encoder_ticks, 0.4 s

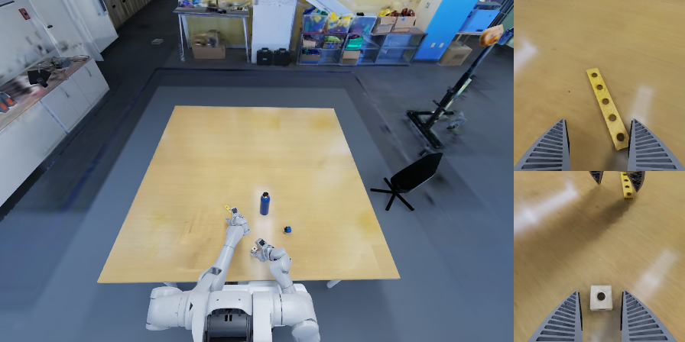R joints -105 -15 -14 -131 -34 -63 54, 394 -89 27, 41 40 -82, 69 -72 0, 57. L joints 70 -20 14 -74 -26 38 58, 624 69 27, 58 26 -78, 41 -91 0, 86. Camera -91 -61 1401, 64 -3 -77, -1 -100 2
856,1874,1892,563,1660,1336,2659,57,2840,1822,2210,1207,1747,2477,2713,86

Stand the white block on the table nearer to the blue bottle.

858,1894,1894,575,1642,1349,2668,57,2838,1824,2210,1214,1747,2472,2706,86
